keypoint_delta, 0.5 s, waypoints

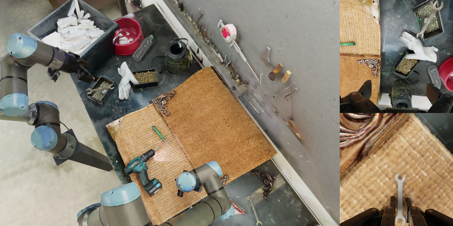R 66 1172 32, 0 100 0, -27 0 -96, 18. L -346 788 496, 41 88 25, -55 3 83, 88. Camera 1210, 0 93 35, 100 0 0

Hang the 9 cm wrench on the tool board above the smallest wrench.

R501451501496501485505501518
